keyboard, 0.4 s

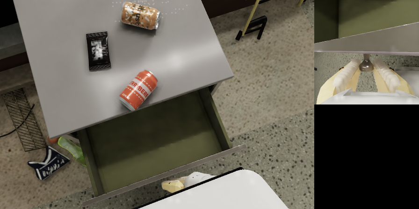R 39 1034 -33, -74 66 10, 66 71 24, 23. Camera 830, 0 97 23, 100 0 0

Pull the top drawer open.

> d1 s1 z37
